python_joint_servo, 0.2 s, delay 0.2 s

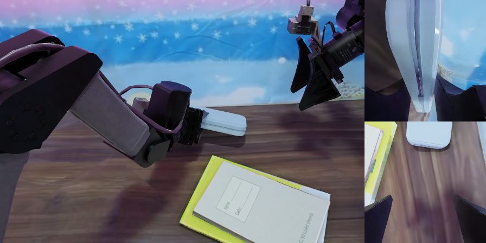R joints -2 136 127 -88 -50 -83, 437 -221 123, -4 77 -64, 97 -13 -21, 86. L joints -37 123 60 36 -17 -95, 447 -13 46, 85 -29 -44, 40 -19 90, 27. Camera -110 38 532, 75 -1 -66, -2 -100 0
right.servo_j([-0.042, 2.366, 2.218, -1.531, -0.878, -1.443])
right.gripper.move(0.086)
left.servo_j([-0.653, 2.150, 1.054, 0.621, -0.293, -1.665])
left.gripper.move(0.027)

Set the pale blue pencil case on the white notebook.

right.gripper.move(0.087)
left.servo_j([-0.656, 2.130, 1.065, 0.634, -0.290, -1.696])
left.gripper.move(0.000)
